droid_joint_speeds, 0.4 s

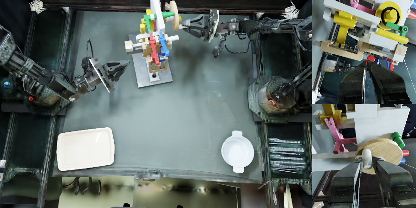R joints -54 4 47 -61 -69 -58, 210 -85 211, -4 100 -1, 0 1 100, 15. L joints -19 -4 67 -57 -76 -90, 64 119 188, 57 -82 0, 30 21 93, 0. Camera -303 -5 972, 27 2 -96, 4 -100 -1

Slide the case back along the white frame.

[0.02, -0.19, 0.00, -0.05, 0.10, 0.17, 1.00, 0.00, 0.00, 0.00, 0.00, 0.00, 0.00, 1.00]
